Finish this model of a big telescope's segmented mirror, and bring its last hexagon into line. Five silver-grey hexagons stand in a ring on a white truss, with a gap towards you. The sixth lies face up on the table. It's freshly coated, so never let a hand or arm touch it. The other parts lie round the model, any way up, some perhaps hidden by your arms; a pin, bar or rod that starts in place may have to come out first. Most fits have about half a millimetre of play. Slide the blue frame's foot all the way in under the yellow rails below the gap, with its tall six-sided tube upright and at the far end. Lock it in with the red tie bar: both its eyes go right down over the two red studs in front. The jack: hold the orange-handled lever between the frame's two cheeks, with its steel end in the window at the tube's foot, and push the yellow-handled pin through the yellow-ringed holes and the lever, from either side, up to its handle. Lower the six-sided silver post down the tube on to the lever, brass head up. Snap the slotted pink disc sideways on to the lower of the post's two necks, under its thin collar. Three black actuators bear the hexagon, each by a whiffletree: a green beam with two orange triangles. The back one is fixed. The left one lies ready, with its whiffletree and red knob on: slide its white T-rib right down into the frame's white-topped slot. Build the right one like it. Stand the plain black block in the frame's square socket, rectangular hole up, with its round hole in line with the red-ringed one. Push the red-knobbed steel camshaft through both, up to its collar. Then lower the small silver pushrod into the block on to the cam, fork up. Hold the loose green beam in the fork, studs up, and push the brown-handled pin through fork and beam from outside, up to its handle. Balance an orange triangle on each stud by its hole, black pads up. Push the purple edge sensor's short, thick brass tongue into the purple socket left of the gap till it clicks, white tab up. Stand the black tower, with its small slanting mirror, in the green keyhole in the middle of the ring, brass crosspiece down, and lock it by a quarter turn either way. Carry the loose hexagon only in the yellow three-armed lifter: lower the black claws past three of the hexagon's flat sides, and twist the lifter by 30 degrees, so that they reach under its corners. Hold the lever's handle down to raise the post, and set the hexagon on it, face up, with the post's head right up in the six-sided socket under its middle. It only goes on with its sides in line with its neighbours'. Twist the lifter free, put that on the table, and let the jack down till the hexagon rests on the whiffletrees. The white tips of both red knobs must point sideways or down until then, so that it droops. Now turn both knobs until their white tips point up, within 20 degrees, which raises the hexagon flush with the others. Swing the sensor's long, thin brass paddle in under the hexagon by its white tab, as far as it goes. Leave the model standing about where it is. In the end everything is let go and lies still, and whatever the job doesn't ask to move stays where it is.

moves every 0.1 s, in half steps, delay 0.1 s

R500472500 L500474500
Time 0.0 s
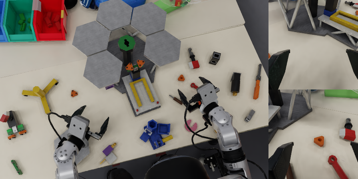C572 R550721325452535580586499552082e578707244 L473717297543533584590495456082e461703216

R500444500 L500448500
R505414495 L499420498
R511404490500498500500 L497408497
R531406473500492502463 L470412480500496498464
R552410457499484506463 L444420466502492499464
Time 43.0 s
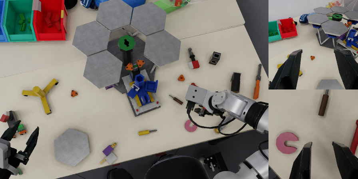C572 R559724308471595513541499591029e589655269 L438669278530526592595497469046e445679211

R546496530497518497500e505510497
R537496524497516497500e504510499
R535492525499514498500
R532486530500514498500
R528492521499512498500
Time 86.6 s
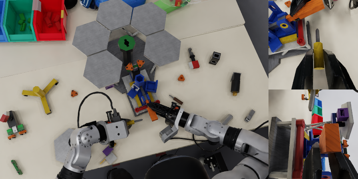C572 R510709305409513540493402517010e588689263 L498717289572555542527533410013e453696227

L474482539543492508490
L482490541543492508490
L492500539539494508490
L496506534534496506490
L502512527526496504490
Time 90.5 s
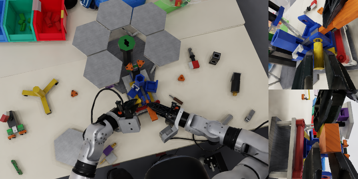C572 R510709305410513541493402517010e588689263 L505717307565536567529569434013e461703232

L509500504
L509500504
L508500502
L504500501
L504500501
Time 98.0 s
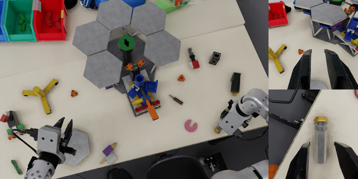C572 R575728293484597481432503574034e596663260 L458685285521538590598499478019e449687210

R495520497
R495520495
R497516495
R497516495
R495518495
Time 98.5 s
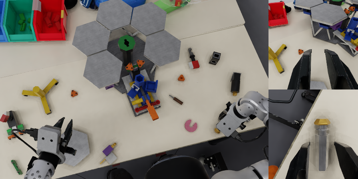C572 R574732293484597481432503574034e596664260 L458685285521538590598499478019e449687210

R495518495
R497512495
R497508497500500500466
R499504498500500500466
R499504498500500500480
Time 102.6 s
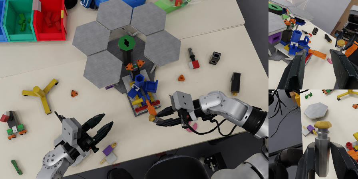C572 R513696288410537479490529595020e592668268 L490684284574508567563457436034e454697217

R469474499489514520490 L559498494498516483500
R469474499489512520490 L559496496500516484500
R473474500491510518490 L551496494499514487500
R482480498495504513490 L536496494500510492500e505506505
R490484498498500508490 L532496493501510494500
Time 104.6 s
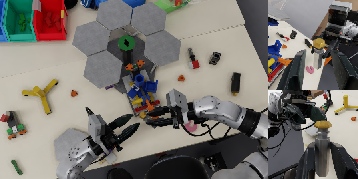C572 R508692288405525485494535593020e590670269 L506684283582497557547447429034e460703222

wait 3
L513498507
L521498513501500502500
L527498517
L518502511
L514504510
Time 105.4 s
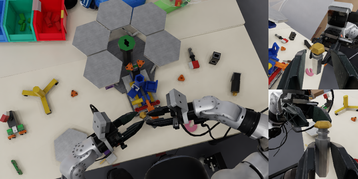C572 R508692288405525484494535593020e590670269 L510683285582497557547448428034e461704225

L512504511
L514500512
L508502508
L508504510
L510502511
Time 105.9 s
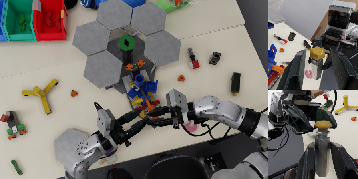C572 R508692288405525484494535593020e590670269 L512683286583497556547448429034e462705227

L511502513
L506502508500500502466
L502504507500500502466
L501502504500500502481
L501502502500500502481
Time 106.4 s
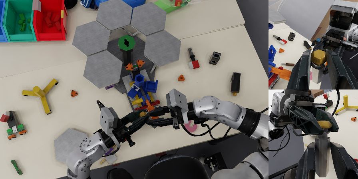C572 R508692288404525485494535593020e590670269 L514683288583497556547448428020e463705229

L500502502500498502481
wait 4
R500500500500500500514
R500500500500500500509
R500500500500500500506
hold
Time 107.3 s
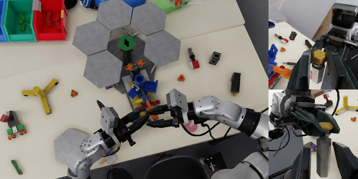C572 R508692288404525485494535593029e591670268 L514684288582499557549448430020e463705229

hold
hold
R520496503
R540492506
R557484512505502497500
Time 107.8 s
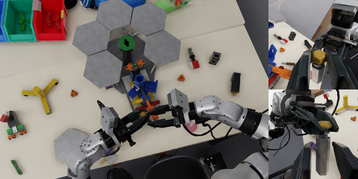C572 R511692288405526485495535593028e592668266 L514683288582498557548448429020e463705229

R560478515510502494500
R565472522515502487500
R568470527521504482500
R559474527518504484500
R558474531519506482500
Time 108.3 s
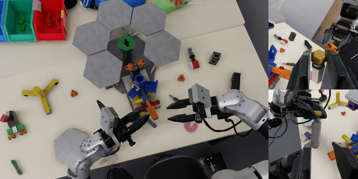C572 R525686292408537490499525597028e596657259 L514683288582498557548449429020e463705229

R563474536520508476500
R556478534518510478500
R555478538516514475500
R559476543517516471500
R549482537512514476500
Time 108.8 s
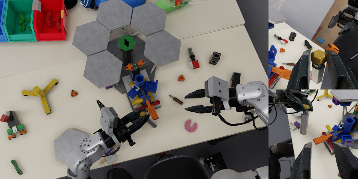C572 R538678300415553502508509599028e596651255 L514683288582498557548449429020e463705229

R548486540510518476500
R550482547509524471500
R551480560510530465500
R550482564509536465500
R541490568505544470500
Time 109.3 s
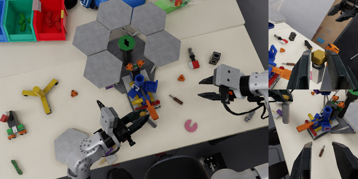C572 R545673309427567516520499598028e595652258 L514683288582498557548449429020e463705229

R536494571502550476500
R518504562499548494500
R507508555500546508500
R497504538505538522500
R486492525511528531500
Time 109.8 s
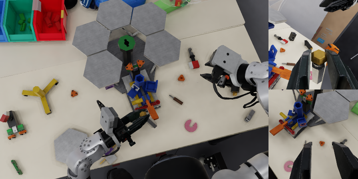C572 R548673321437566540551497586028e592657265 L514683288582498557548449429020e463705229

R488482516516522535500
R485470511522518538500
R494462509525516539500
R499460506528514538500
R521460499532516537500
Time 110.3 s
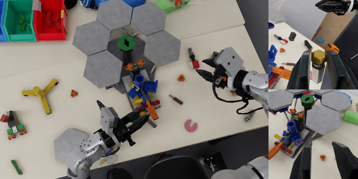C572 R547672322429543555562503578028e596667260 L514683288582498557548449429020e463705229

R537464493533518535500
R550490481522516520500
R554506474515512506500
R552528472505508495500
R537520482503506495500
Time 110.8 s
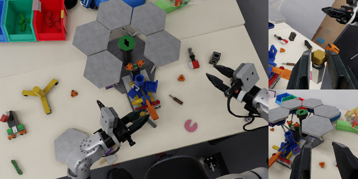C572 R557675317429529564568505573028e599678251 L514683288582498557548449429020e463705229

R526520486502502492500
R522528487498502491500
R522534487494502490500
R517528490494500492500
R514522491496500493500
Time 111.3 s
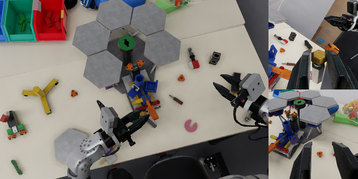C572 R560679314430533564568504573028e599681245 L514683288582498557548449429020e463705229

R514520493495502495500
R514520493497502495500
R512520495497500495500
R512520495498500493500
R512518495496500493500
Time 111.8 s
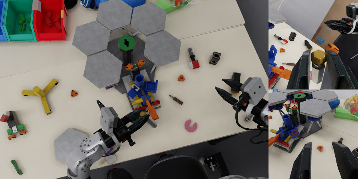C572 R562683312431535563568504573028e600682243 L514683288582498557548449429020e463705229

R509514496497502495500
R506510499
R504508501
R506508501
R504508501
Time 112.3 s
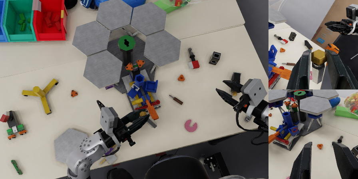C572 R563684312431536563568504573028e600682242 L514683288582498557548449429020e463705229

R504508501
R504508501
R502506500
hold
hold
hold
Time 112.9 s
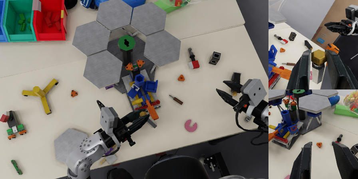C572 R563684312432537563569503573028e600682242 L513683288582498557548448429020e463704230

hold
L501500504e499498504
L503500513500496502490e499498512
L507500529499492506490e500494525
L512500542498488510490e501492537
L516500553497484514490e503488546
L519502558496480516490e504486550
L520502562496476517490e506482553
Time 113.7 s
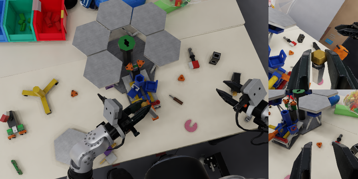C572 R563684312432537563569503573028e600682242 L515683298575506566560453435020e463702237

L519502564495474519490e507478555
L517500564497472522490e509472558
L514500559498470524490e511470554
L510498554498470526490e512468550
L505496548500472525490e511468546
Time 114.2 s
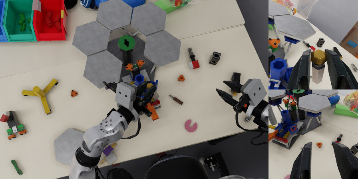C572 R563684312432537563569503573028e600682242 L518684313556519580580465452020e464697248

L500494541501472523490e511468540
L498494533503474521490e509474531
L498492524503480515490e508478525
L501492515503488511490e506486516
L500492508503494505490e504492509
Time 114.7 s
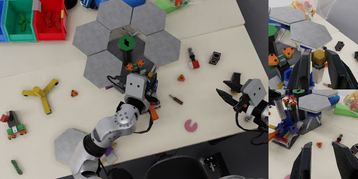C572 R563684312432537563569503573028e600682242 L517684320539526588592478466020e466692255

L501490504
L501488504
L501488504
L501488502
L501490502
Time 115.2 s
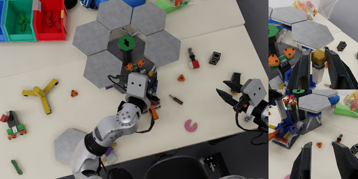C572 R563684312432537563569503573028e600682242 L517684320538526589592479466020e466691256

L500494500
L500496500
hold
hold
L490498508501492506490e497494503
L466498521505474520490e496480509
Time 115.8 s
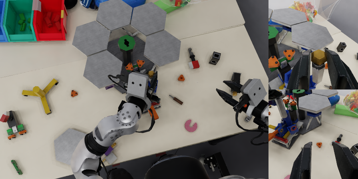C572 R563684312432537563569503573028e600682242 L516683321535525590593482469020e466690257

L445498532509460531490e490470514
L444504528509460531490e491474510
L465504516506476518490e495486505
L484504506502490509490
L491502504
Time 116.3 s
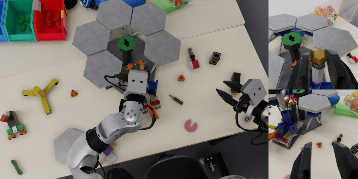C572 R563684312432537563569503573028e600682242 L509683325515525596599496485020e465686258

L491500504
L493500504
L493500502
L495500503
hold
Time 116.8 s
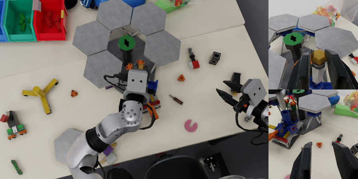C572 R563684312432537563569503573028e600682242 L508683326514525596599497486020e465686258

hold
hold
L500506500
L500512500
L500516500
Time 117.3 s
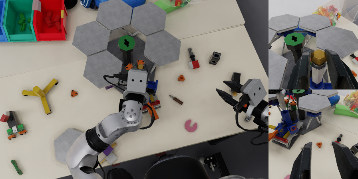C572 R563684312432537563569503573028e600682242 L508684326513524596599498487020e465686258

L500516500
L500510498
L500508498
L500506498
L500504498
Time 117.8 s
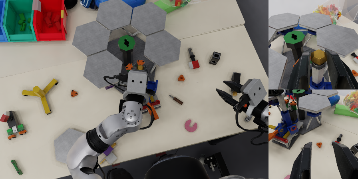C572 R563684312432537563569503573028e600682242 L507685326513524596599498487020e465687258

L500504498
L500504498
hold
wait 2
L498504500
L499506498
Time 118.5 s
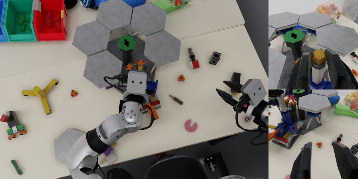C572 R563684312432537563569503573028e600682242 L507686326514525596599497487020e465688257

L499508498
L500506500
L500508500
L500508500
L500512502
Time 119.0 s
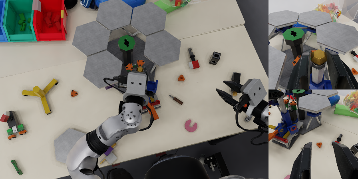C572 R563684312432537563569503573028e600682242 L507688325514524596599497487020e465689256

L500514502
L500514502
L500514500
L500516500
L500516502
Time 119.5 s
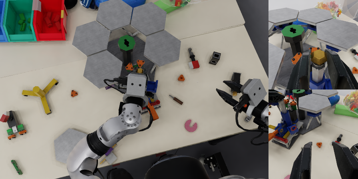C572 R563684312432537563569503573028e600682242 L507690325514524596599497487020e465690255

L500516502
L500518502
L500516500
L500516500
L502516500
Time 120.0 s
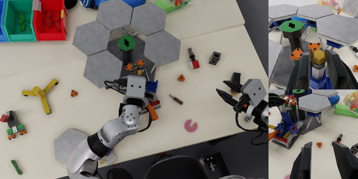C572 R563684312432537563569503573028e600682242 L507693325514524596599497486020e465692254

L501516502
L501516502
L500518500
L500516500
L500516500
